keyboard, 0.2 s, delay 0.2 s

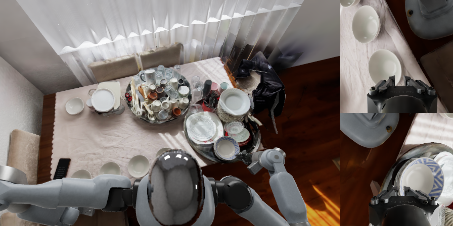R 389 1123 271, -24 93 29, -58 -38 72, 15. L -432 1157 100, 11 89 44, -22 46 -86, 22. Camera 1266, -2 89 46, 100 2 0

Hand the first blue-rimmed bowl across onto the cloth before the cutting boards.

R> d1 r1 x15
